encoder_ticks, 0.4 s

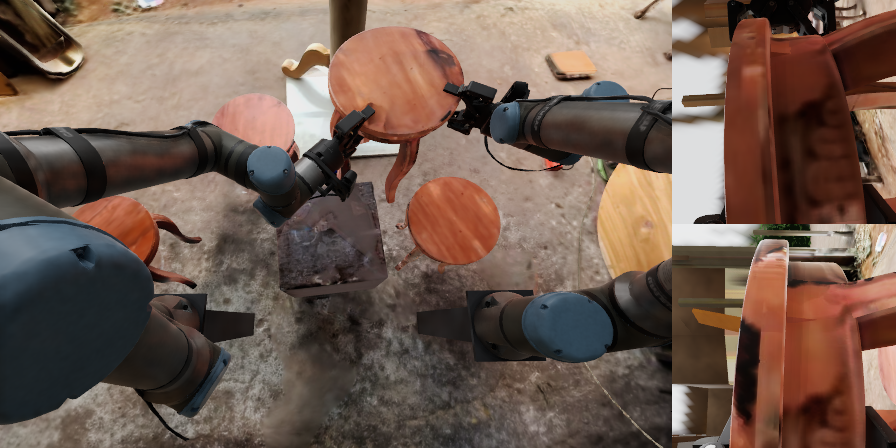R joints -83 -107 -123 -129 213 -92, 507 -248 814, 46 89 -1, 2 -3 -100, 74. L joints -118 -106 -125 -130 -74 -88, 451 -75 812, 71 -71 -2, 1 5 -100, 74. Camera 16 6 1428, 29 -1 -96, -1 -100 0
1101,828,645,577,4469,1003,74,708,842,626,574,1201,1051,74

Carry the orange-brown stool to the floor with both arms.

1089,802,669,577,4478,1003,34,729,805,669,572,1244,1053,34
